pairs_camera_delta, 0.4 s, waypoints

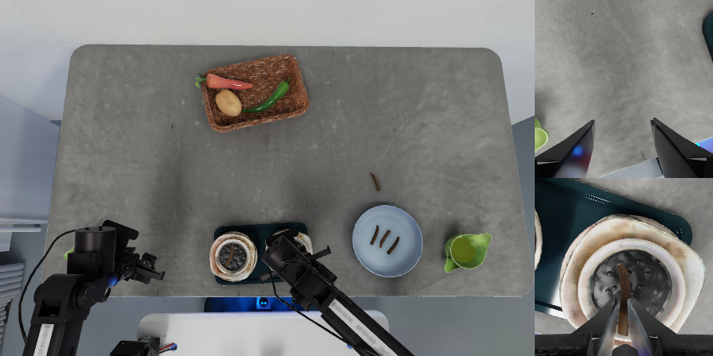R 58 201 741, -8 3 100, 93 -35 8, 9. L -293 179 684, 5 1 100, 94 34 -5, 44. Camera 853, 1 -18 -98

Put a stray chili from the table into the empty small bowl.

R: position x=-6 y=+2 z=+9 rotation rx=+1.0 ry=+0.1 rz=+1.0 grip=-5 | L: position x=+0 y=+0 z=+0 rotation rx=+0.1 ry=-0.1 rz=-0.1 grip=+1
